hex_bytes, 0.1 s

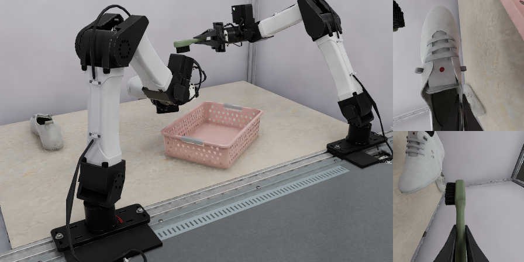R 2 283 1421, -94 7 -34, -11 -99 10, 14. L -118 398 1168, -39 31 87, 9 95 -30, 6. Camera 555, 0 40 92, 100 0 0

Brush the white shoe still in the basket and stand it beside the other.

800800800800800800FFF800800800800800800FFF
